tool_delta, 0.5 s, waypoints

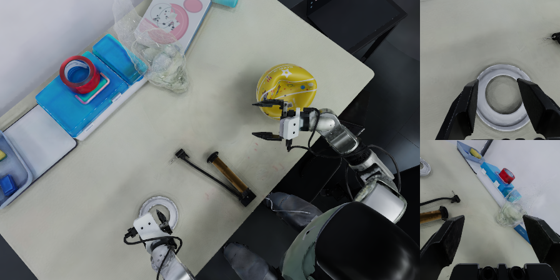R 116 780 301, -97 22 14, -2 -59 81, 73. L -170 900 64, -39 65 65, 86 -1 52, 46. Camera 977, -1 95 30, 100 1 0

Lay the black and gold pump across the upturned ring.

R500500500500500500501 L546638528489515482500
